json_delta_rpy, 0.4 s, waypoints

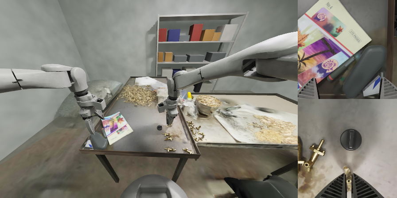R 509 -124 40, 0 0 -100, 97 23 0, 9. L 434 366 121, 0 0 -100, -100 6 0, 110. Base. Camera 49 25 573, 84 0 -54, 0 -100 -1

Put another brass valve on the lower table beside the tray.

{"right": {"position": {"x": -0.1, "y": -7.0, "z": 50.7}, "rotation": {"roll": 0.6, "pitch": 0.0, "yaw": 0.0}, "grip": 0.00}, "left": {"position": {"x": -0.2, "y": 0.0, "z": 0.0}, "rotation": {"roll": 0.0, "pitch": 0.0, "yaw": 0.1}, "grip": 0.91}}
